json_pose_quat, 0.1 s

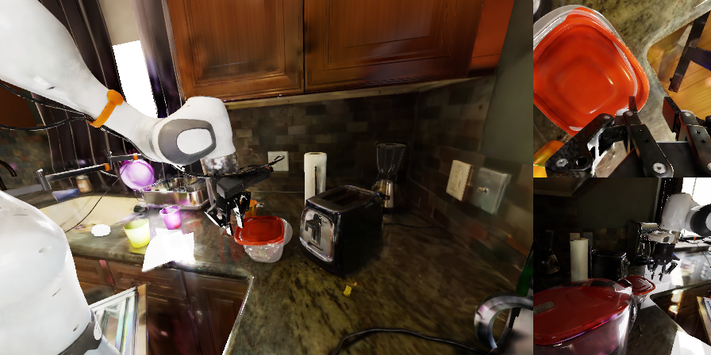R 377 41 140, 10 2 -99, -97 -22 -10, 35. Camera 222 -421 426, 48 83 -29, 85 -52 -7
{"arm": {"position": [0.377, 0.041, 0.140], "rotation": [0.041, -0.782, 0.622, -0.032], "gripper": 0.035}}

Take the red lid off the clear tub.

{"arm": {"position": [0.379, 0.041, 0.130], "rotation": [0.040, -0.779, 0.625, -0.033]}}
